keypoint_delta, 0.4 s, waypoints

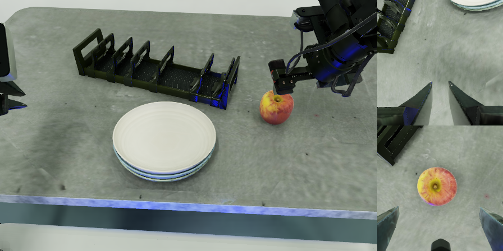R 218 349 462, -11 87 48, 97 -1 24, 88. L -263 316 373, 22 79 58, 24 53 -81, 16. Camera 474, 2 70 71, 100 -2 0

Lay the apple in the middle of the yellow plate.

R488589544500499501500499500 L501502499504501496502496504
